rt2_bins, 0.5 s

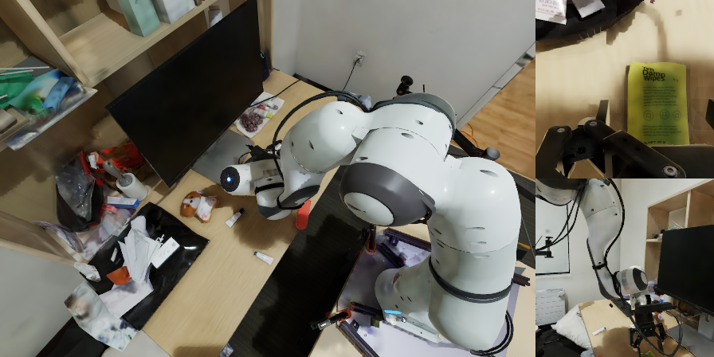R 527 -113 27, -9 -54 -84, -99 13 2, 88. Camera 291 279 921, 26 -39 -88, -83 -56 0

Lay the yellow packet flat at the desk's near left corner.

0 128 128 120 127 128 128 0
